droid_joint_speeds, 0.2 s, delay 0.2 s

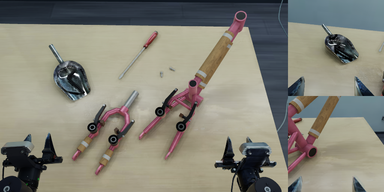R joints -1 1 0 -5 0 1, 246 -301 129, 99 1 -14, 0 -100 -3, 59. L joints 2 4 0 0 2 -5, 251 309 147, 99 2 -10, 3 -99 10, 59. Camera -11 -6 849, 50 0 -86, 0 -100 0

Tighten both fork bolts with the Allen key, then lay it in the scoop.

done
